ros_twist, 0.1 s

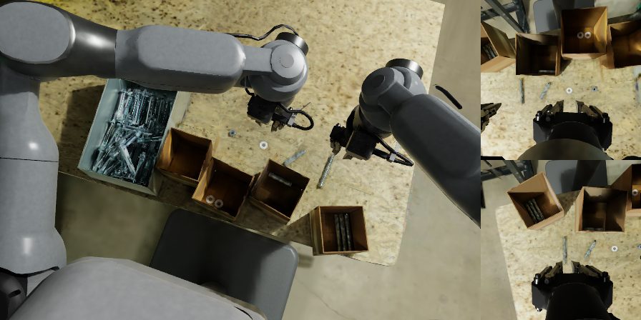R 450 -205 148, -1 0 -100, 9 100 0, 21. L 459 -26 151, 1 0 -100, 12 99 0, 28. Camera 138 -72 1000, 25 9 -96, 33 -95 0

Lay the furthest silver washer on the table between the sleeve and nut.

finished: true
